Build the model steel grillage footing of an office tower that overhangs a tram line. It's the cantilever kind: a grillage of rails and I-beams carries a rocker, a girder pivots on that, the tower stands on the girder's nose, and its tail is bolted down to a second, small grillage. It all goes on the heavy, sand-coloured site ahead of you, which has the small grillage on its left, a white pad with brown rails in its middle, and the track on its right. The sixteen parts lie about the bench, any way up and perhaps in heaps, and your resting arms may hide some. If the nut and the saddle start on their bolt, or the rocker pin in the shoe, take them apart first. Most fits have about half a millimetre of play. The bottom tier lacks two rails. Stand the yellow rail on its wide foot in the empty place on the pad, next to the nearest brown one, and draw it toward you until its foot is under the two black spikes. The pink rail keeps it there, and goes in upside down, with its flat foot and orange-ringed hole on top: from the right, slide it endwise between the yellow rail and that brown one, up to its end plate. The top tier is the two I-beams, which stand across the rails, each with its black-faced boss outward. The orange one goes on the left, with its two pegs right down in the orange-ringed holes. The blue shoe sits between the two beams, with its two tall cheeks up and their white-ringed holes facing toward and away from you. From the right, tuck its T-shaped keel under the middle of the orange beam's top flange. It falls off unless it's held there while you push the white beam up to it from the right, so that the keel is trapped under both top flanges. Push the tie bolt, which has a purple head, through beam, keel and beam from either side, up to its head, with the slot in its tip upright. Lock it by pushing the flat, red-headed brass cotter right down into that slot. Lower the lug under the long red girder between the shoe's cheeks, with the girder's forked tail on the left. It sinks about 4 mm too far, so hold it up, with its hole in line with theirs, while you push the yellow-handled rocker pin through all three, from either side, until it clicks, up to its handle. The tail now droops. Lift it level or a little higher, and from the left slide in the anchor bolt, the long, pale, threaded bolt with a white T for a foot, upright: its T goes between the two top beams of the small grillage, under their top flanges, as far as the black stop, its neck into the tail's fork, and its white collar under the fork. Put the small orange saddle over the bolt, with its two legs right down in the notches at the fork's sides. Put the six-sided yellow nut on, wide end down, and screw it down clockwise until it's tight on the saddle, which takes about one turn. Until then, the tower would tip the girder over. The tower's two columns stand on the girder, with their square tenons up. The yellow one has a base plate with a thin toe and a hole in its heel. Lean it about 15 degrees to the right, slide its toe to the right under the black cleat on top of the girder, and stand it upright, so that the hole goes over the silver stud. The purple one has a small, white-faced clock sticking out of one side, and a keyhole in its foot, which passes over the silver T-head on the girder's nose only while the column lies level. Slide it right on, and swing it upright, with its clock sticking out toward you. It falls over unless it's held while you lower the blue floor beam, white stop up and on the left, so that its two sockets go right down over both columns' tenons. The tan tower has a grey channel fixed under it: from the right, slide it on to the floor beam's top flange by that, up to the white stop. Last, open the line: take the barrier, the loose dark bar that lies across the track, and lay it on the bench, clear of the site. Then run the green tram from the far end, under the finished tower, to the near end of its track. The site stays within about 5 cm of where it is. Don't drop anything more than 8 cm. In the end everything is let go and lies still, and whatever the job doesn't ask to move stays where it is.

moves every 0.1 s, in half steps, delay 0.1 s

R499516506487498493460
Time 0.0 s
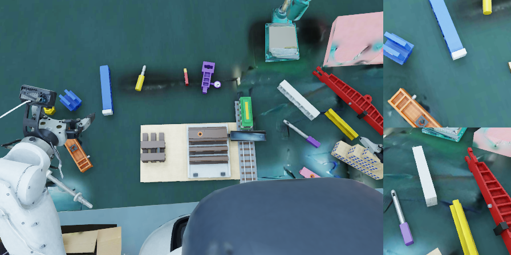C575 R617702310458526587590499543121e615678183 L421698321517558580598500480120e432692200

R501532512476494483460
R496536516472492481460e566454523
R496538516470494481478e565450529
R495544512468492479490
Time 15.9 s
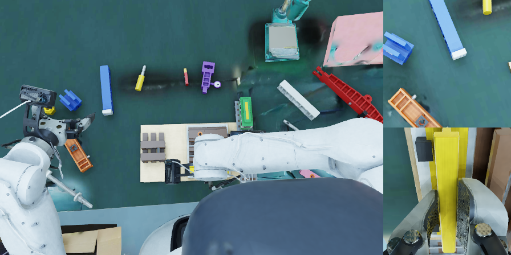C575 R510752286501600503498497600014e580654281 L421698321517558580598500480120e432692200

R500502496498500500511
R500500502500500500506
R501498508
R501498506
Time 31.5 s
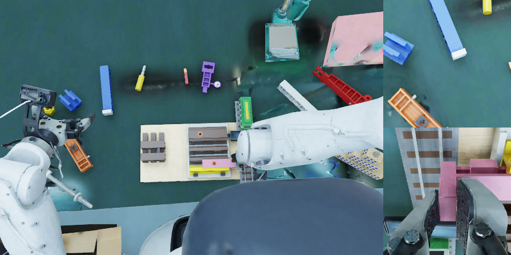C575 R537746292500600500400500498013e585620285 L421698321517558580598500480120e432692200

R488500501
R484500500
R484500500e474496503
R490500501e478494502
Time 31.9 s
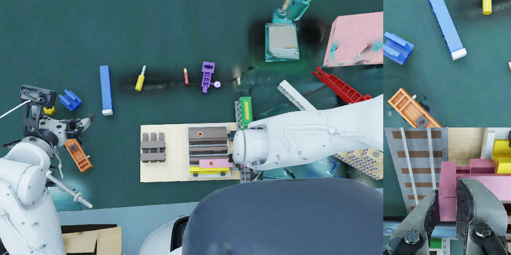C575 R535746292501600500400501498013e583620285 L421698321517558580598500480120e432692200

R494502501
hold
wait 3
R492500501500500498500
R484500502
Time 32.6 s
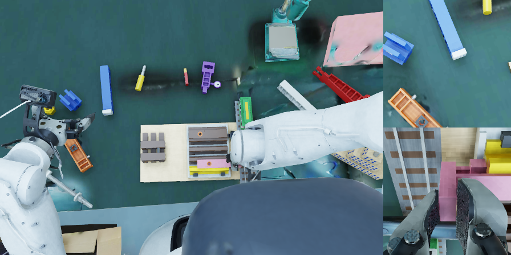C575 R534746292501600500400501498013e580619285 L421698321517558580598500480120e432692200

R482502500
R484502500
R484502500
R482502500e476496499
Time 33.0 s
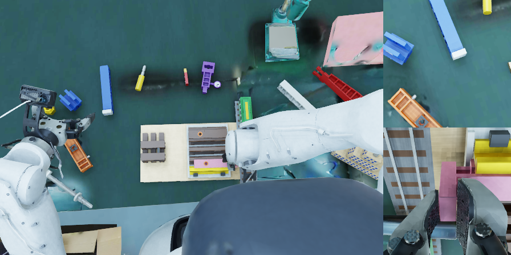C575 R531746292501600500400501498013e578619286 L421698321517558580598500480120e432692200

R484502500e476494499
R490500501
R494500499
R494500499
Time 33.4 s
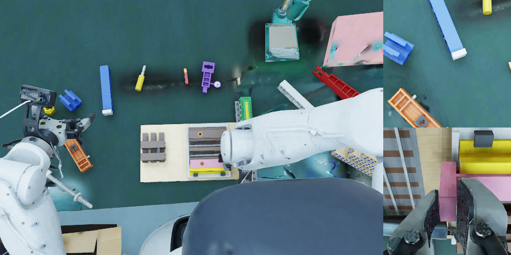C575 R529746292501600500400501498013e575619286 L421698321517558580598500480120e432692200

R492500501
R494502499
R496502500e490496499
Re490496499
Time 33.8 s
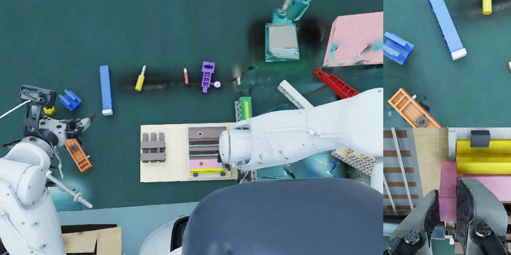C575 R528746292501600500400501498013e574619286 L421698321517558580598500480120e432692200

hold
hold
hold
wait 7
R496500500500500502514
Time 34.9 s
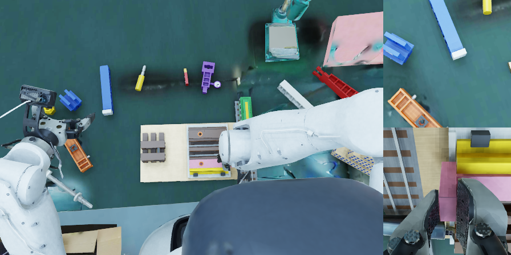C575 R528746292501600500400501498013e573618286 L421698321517558580598500480120e432692200

R496500500500500502514
R500500500500500500510
hold
hold
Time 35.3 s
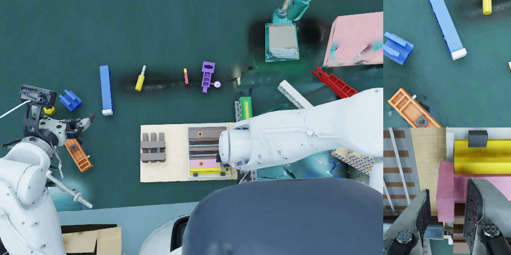C575 R528746292501600500400501498026e573618286 L421698321517558580598500480120e431692200

hold
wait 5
R500486500 L496510498499514508460
R500470500 L493522493496528516460
R502452500 L487528491494532519460
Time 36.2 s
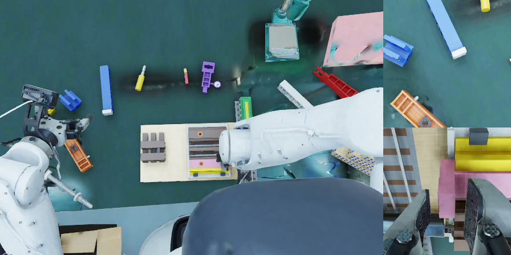C575 R528745292501600500400501498026e574617285 L421699321520559578596504472098e429691200

R504444500 L487528493496532520478
R530450503 L488524495496530518490
R552458503 L491524493496528516500e434464497
R548474503 L494516497497520510500e437462491
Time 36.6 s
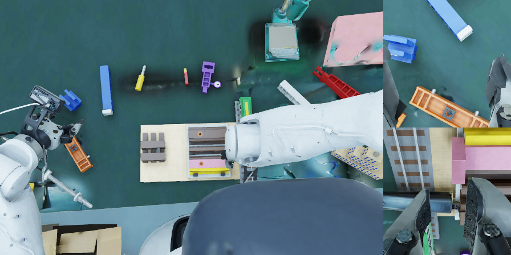C575 R534734292501600500400501497026e580608283 L419704319530564570584516449067e418686201

R550482503 L493524491495520512500
R562484501 L493524491496526516500
R556488502 L492516495497520512500e450460501
R526494501 L492516495497522512500e441452504
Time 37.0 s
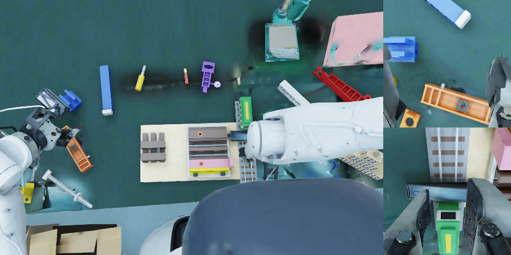C575 R543731293501600501400501497026e586603281 L419708318535568564575521437067e409680201

R504498498 L489530489494530519500
R498500496 L489532491494532519500
R498500496 L491524493496532518500e436426519
L487526491496534520500e429408523
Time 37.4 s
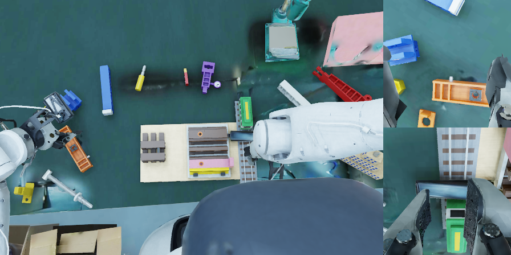C575 R545731293501600501400501498026e588602280 L417713316539574555557528422067e399671203

L483530488494534521500
L485530488494532521500
L489526491494532519500
L489526491494534519500e476440542
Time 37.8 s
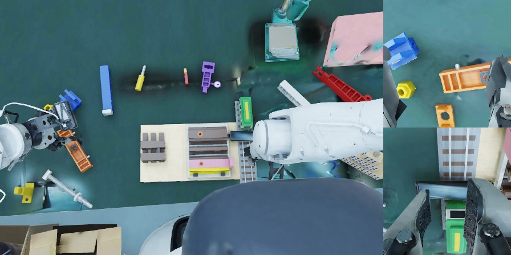C575 R545731293501600500400501498026e588602280 L415718314540581543531532410067e389656209

L485526492496532520500
L485524494496532520500
L489522493496532518500
L486520495496532518500
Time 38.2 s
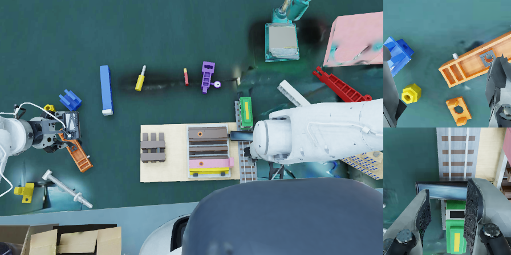C575 R545731293501600500400501498026e588602280 L413725312536589529500531405067e386647218

L488522495496532518500
L490522497496532518500
L492522495496532518500
L492522495498532518500e503482532
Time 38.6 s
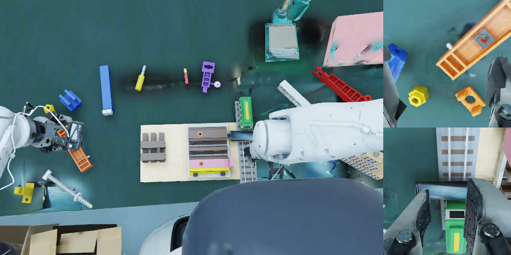C575 R545731293501600500400501498026e588602280 L410729310530593519476527407067e387645223

L492524495496532518500e505482533
L487524493496534520500
L492522495496534518500
L492522495496532518500
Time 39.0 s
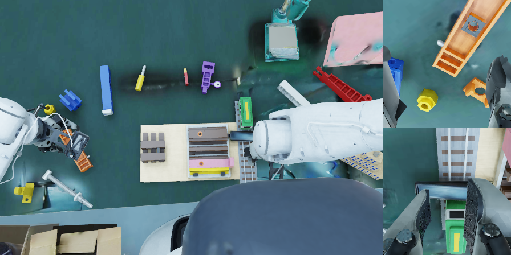C575 R545731293501600500400501498026e588602280 L408735308521597510450519416067e388643229

L492522495496532518500
L492522495496530516500
L494518495497524514500
L494514495499520512500
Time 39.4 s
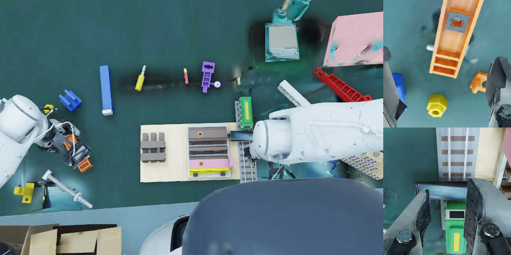C575 R545731293501600500400501498026e588602280 L405740306508600504429509430067e389643234

L498508498499512506500
L500508498498510504500
L498510500497514506500e504486517
L496510498499516508500e504484517
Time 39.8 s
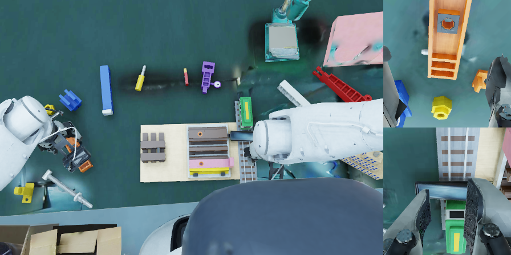C575 R545731293501600500400501498026e588602280 L405742306505600502423505436067e390643235

L492508499499516510500
L498506498499512506500
hold
hold
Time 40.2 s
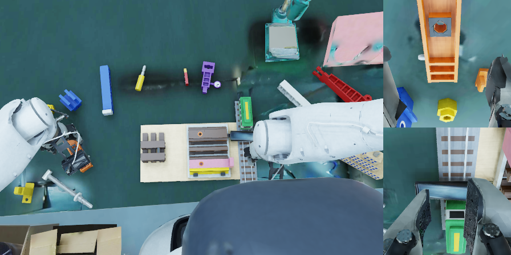C575 R545731293501600500400501498026e588602280 L404743305500600501418501443067e391641238

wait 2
L500520504
L499540508
L500534500
L498528496
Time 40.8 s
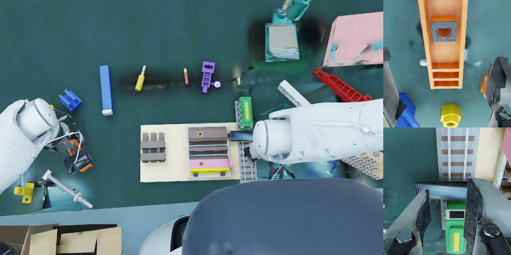C575 R545731293501600500400501498026e588602280 L404748307500600502417501444067e393643240

L498528498
L502530496e510504515
L500526496e508500515
L496512500
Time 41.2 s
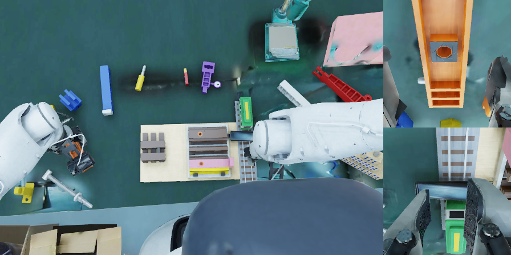C575 R545731293501600500400501498026e588602280 L404754306500600502417501444067e394645241

L498510502
L500512502
L500516498
L500514496
